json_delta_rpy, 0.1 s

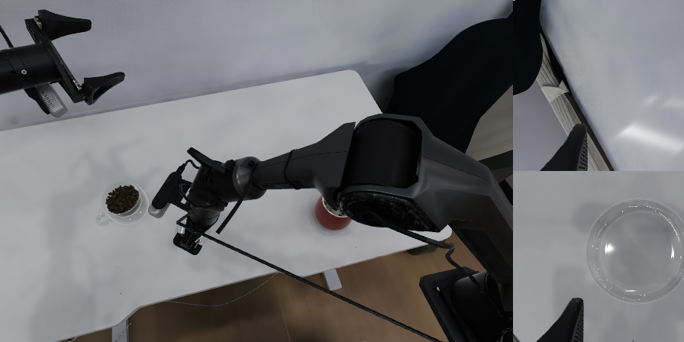R 282 101 89, 16 21 -96, 79 -61 -1, 99. L 519 195 365, 48 -84 -26, 84 35 42, 99. Camera 26 41 704, 49 -13 -86, -25 -97 0

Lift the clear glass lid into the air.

{"right": {"position": {"x": -0.1, "y": 0.7, "z": -1.0}, "rotation": {"roll": 0.1, "pitch": -0.1, "yaw": 0.1}, "grip": 1.00}, "left": {"grip": 1.00}}
